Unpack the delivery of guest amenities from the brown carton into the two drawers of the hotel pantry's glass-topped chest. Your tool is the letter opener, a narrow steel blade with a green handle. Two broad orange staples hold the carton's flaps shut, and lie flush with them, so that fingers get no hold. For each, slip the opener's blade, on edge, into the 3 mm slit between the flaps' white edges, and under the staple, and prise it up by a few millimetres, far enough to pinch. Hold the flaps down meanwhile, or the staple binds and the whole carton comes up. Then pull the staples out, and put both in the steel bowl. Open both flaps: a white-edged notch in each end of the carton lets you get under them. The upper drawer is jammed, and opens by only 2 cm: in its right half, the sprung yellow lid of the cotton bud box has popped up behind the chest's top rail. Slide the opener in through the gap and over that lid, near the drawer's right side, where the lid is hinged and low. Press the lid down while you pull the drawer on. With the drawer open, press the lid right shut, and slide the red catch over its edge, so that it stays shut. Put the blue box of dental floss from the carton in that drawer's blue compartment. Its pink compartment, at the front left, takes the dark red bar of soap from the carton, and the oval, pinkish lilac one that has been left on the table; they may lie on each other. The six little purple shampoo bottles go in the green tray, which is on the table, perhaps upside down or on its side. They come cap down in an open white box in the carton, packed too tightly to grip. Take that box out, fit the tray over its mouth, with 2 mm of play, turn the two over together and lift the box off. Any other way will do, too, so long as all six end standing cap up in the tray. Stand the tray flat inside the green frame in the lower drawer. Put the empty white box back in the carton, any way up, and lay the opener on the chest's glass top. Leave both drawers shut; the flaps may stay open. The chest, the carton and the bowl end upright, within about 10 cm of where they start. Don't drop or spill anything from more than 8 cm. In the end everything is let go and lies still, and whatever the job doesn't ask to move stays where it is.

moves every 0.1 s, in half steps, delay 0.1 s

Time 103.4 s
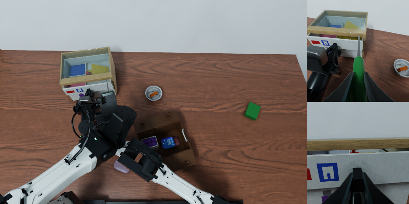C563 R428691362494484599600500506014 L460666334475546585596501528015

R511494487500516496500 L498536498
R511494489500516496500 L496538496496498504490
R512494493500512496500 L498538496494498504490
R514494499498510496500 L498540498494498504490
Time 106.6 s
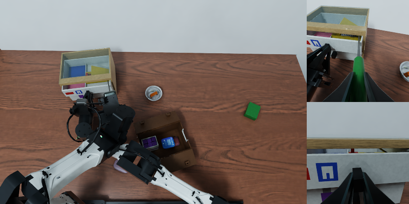C563 R427691360499484599600497500015 L459675341474543586596501529015

R502494504 L490506541
R500494504 L496502528
R498494506502500502490 L501496518
R498494504 L497490514496498496490
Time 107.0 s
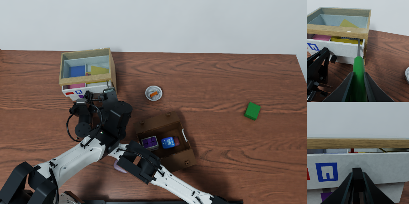C563 R427691360500485599600497500015 L457678346472541587596502529015

R496494502502498502504 L491486515494492494490
R498494502 L487480517494486492490
R498494502502496502490 L481482517493480488490
R498494504 L473484516493476488490
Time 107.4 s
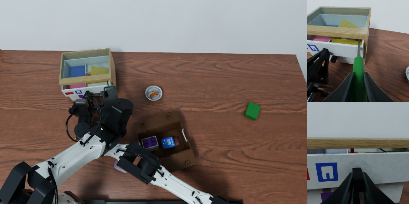C563 R427691359501485599600497499015 L457676347471545585595504530015

R498494504502498502504 L467484516495472488490
R498494502 L465486512500474492490
R498494502502496502490 L469486512504478494490
R498494502 L481480511508486494490
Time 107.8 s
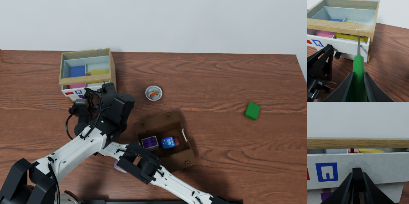C563 R427691359501485599600497499015 L454677347466551579593505537015

R498494502502498502504 L489478511508490494490
R498496502 L491478511508492494490
R498494502502498502490 L493478510508492496490
R498494502 L495478510506494496490
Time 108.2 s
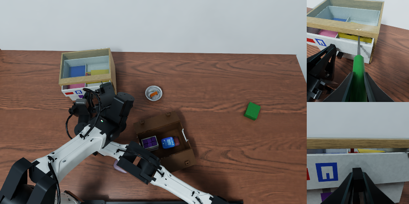C563 R427691359501485599600497499015 L453677347464551578592504539015

R498496502502498502504 L498480508506496498490
R500496494 L498486506
R501496484500496502490 L500490504
R501496486 L500490504
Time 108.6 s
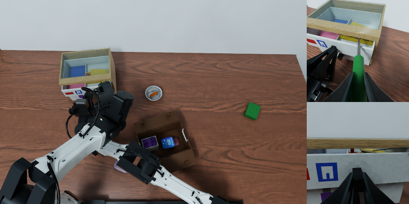C563 R427691359500484599600497499015 L453676348463551578591502541015

R501496482498500500504 L500490504
R503496478 L500490504
R503496474 L500490504
R502496472 L500490504
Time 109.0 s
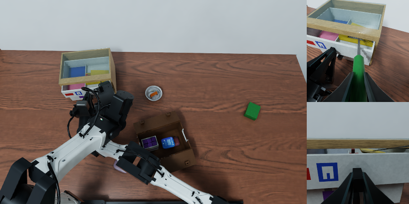C563 R427691358498482598600497501014 L453676348463551578591502541015

R502496472494502500500 L500490504
R504496470494502500500 L500490502
R503496476494502500500 L500492502
R503496482494502500500 L500492502
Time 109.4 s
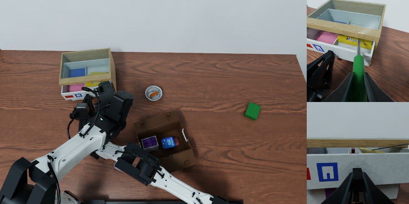C563 R428691355498482598600497501014 L453676348463551578591502541015

R501496486 L500492502
R501496486 L500492502
R501496488 L500492502
R501496488 L500492502
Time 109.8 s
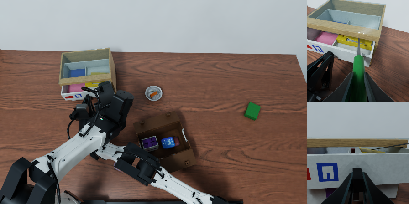C563 R428691355498482598600497501014 L453676348463551578591502541015

R501496490 L500492502
R502496494 L500492502
R500496498 L500492502
R500496500 L500492502
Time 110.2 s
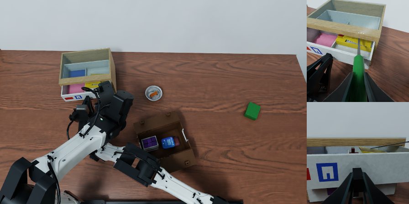C563 R428691353499484599600498501014 L453676348463551578591502542015

R500496500 L500494502
R500496500 L498496500
R500496500
R500496500
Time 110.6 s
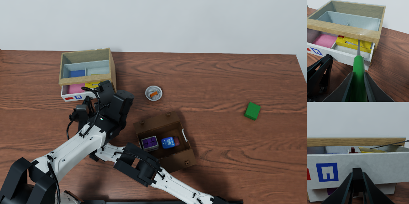C563 R428691353499484599600498501014 L453675348463550578591502542015

R500496500
R500496500
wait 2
L503492486496500498490
R500496498 L508486471494500496490
R500496496 L512480459492500492490
R502496496 L515478453491500488490
R502496496 L521480453489500487490
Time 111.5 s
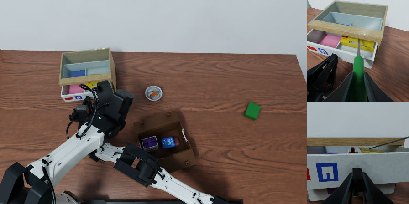C563 R428691353499485599600498501014 L452672345461553576590505543015

R500496496 L526484455487502487490
R500498498 L526486457487502485490
R502496496 L526490455485502485490
R502496496 L524502465487504487490
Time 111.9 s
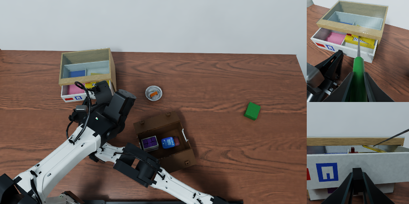C563 R428691352499485599600498500014 L453667340462556573590505544015

R502496496 L523516477489504487490
R501498488502496500500 L523506475498502498490
R503496480502492500500 L526484469506498508490
R503496480502492500500 L524478471511496509490
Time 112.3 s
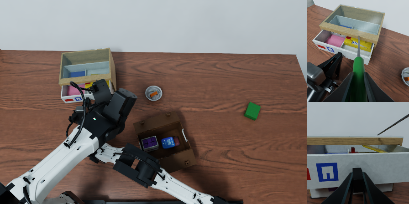C563 R428691350498485599600497501014 L455660338462555575589500545015

R503496482502490502500 L502484504511488509490
R503496480502486504500 L482500535509480510490
R501496486502488504500 L488520535500484508490
R501496488500488508500 L480550545490484509490
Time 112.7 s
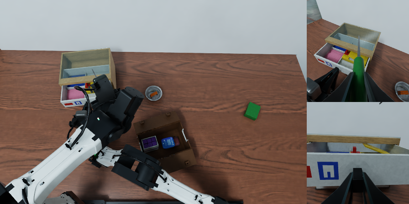C563 R429691346494486599600494505014 L456650340455542579586496551015

R501498486500486508500 L477562555486484507490
R501496484501486510500 L477564559486486505490
R503498482501484512500 L479568563484488505490
R503498478501482512500 L480568565484488503490
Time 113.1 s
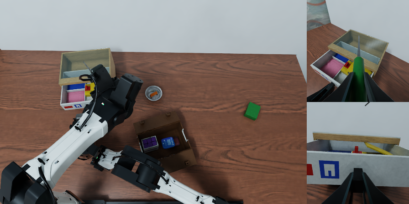C563 R429691342489488599599492510014 L451651350444538574579496561015

R503498480501484512500 L479568563482488503490
R501498478499482514500 L479570563482488503490
R499498474499480514500 L480572567484488503490
R494498472499478514500 L479572561482488503490
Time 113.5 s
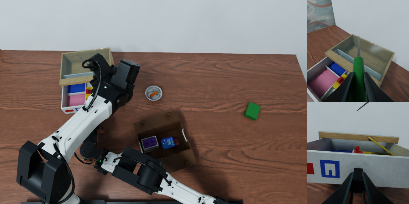C563 R431691339485489598599492514013 L446652361437536569573496568015

R488498467499476514500 L477578563482488501490
R486496463499472514500 L476580565484486501490
R484498465499472514500 L479580557484488499490
R481496477499476514500 L478596545482492499490
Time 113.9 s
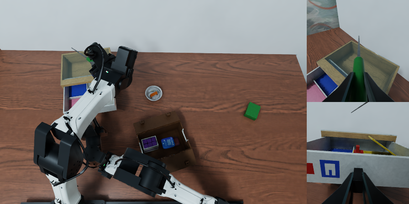C563 R434691335481491598598492518013 L441654375429534562564496576015

R475496483501478514500 L480602535482496497490
R471496488501478514500 L483602527482500497490
R471496488501480514500 L489602519482502497490
R471496488501480514500 L497600512480506497490
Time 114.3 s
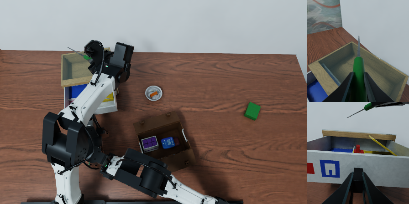C563 R435691334480492598598492519013 L436659381425533558560495580015

R471496488501480514500 L498604506476508499490
R471496488501480512500 L498612500472508500490
R471496490503480510500 L500614494468508502490
R473498489502482506500 L504618492466508502490
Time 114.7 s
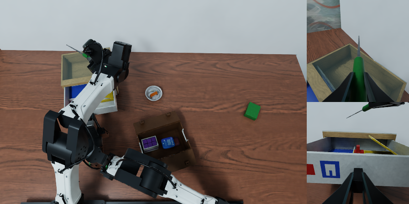C563 R435691334479491597598496520013 L435659383425531559559490580015

R473498489502484504500 L506616492468510500490
R473498489502484502500 L506618492470508500490
R473496489504484500500 L505618490470508500490
R475498491504486500500 L505618490470508500490
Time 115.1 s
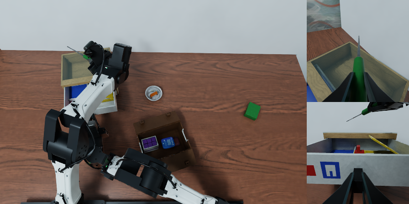C563 R435691334478491597598498522013 L434662384425531559559491580015

R475498491504486498500 L505612490470508500490
R475498491504488498500 L505606490470508500490
R479498491504490498500 L505602488470508500490
R482498493502490498500 L505600488470508500490
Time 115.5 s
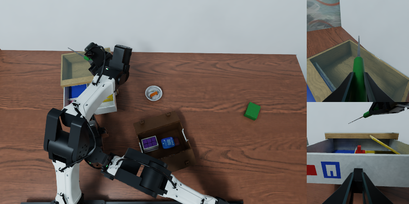C563 R434690334477491597597499523013 L434664384425531558559492580015

R484498493502492498500 L505600488470508500490
R486498493502494498500 L508586492474508497490
R488498495 L508558494482508497490
R490498495 L508534496488506495490
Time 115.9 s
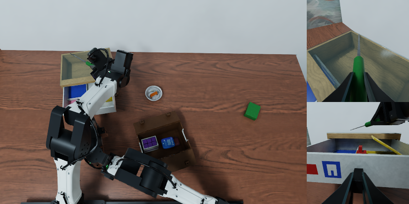C563 R433690333475491596597499525014 L434672383425534556560499580015

R490498495 L506530496490506497490
R490498495 L508522502494506494490
R490498497 L506518502496504496490
R490498497 L506512502496504496490
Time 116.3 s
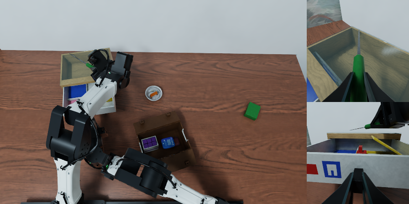C563 R433690333474491596597499526014 L434674382425536556560501580015

R490498497 L506510504
R490498497 L506508504
R492498496 L504506504
R494498496 L504504502
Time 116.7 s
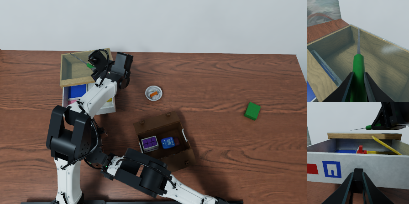C563 R433690333474490596597498526014 L434675382426537556561501579015

R496498498
R496498498
R496498498
R496498498
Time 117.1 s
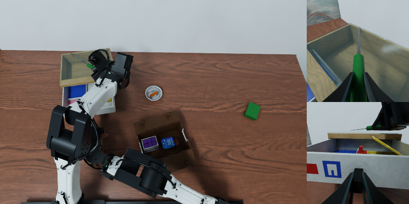C563 R433690333474490596597498526014 L435676382427538557562501579015

R496498498
R496498498
R496498498
R496498498
R496498498
R496498498500498500536 L500498500502500500540
R496498498500498500536 L500498500502500500540
R512510503496506502519 L496492498502496504540
R535522516492514502500 L492490494502496506525
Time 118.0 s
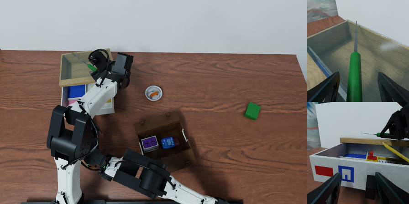C563 R427687330466487593594496534049 L436677383429540558563501577057

R541524520492518502500 L492490496502494504517
R541524520492518502500 L492490494502494504505
R539522518492518502500 L494490496504496504500
R539524518492518502500 L494490498504496504500
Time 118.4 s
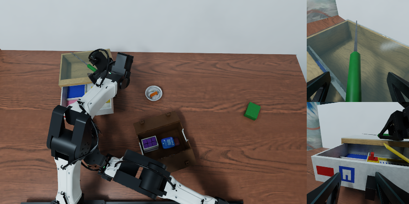C563 R427687330465487593594496535049 L436677383429540557563502577077

R539524518492518500500 L494492496
R540506504494514498500 L500462492
R542482490494508496500 L507432488
R545466484491498488500 L512414471498504498500
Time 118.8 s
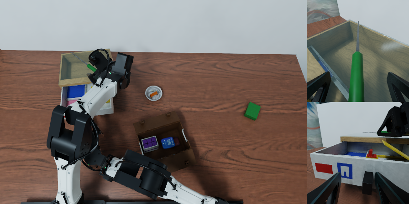C563 R429688329465489593593498535049 L435677381427541555562504578077

R549462481489488481500 L516400459499510490500
R551478489486482473500 L515406441497520484500
R552498495484478469500 L514420427495526478500
R540512508489486477500 L511444443493522482500
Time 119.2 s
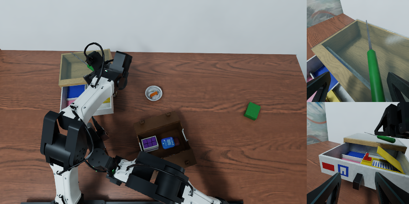C563 R434681324454499589589490545049 L434671373430547553565511575077

R543514514489486477500 L511466441485526483500
R547520509486482469500 L508480433479530483500
R556518507484478465500 L506480426475534481500
R556502507486476467500 L508466433477536477500
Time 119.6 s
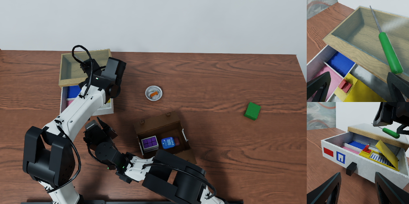C563 R441682323444514582580482558049 L435671361440560553574515566077

R554502503488472465500 L503468450477536477500
R554508501488470463500 L502476460475536477500
R556512499488470461500 L505484476473536477500
R556514497490468460500 L507484488473538477500
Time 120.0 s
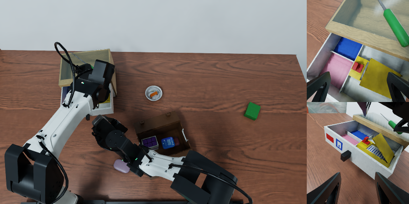C563 R448680322437530571568477570049 L435671353452572550582517554077

R556512493490468462500 L513474509477540475500
R558512493490466460500 L516464529481540475500
R558508493492466462500 L518474539481540475500
R554494497494464466500 L518488539479540477500
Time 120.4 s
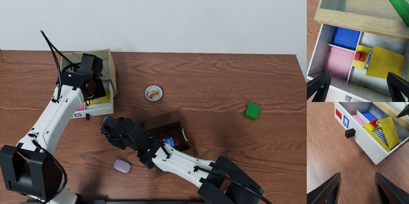C563 R459682318434555552547475585049 L433673350469587537592517536077

R548478499496464470500 L516506535483536479500
R548472501498464470500 L516518533491532480500
R550474499498462470500 L513506523499524486500
R552478501498462470500 L511486521506518492500
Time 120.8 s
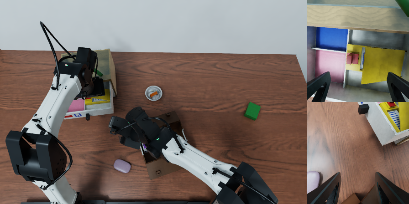C563 R469682314438572533526479594049 L434679353481595526597513522077

R556480499498460470500 L509472520510512493500
R556480501500460470500 L505470520512508495500
R558484501500458470500 L503470522512506497500
R558488503498458470500 L503470520512506497500
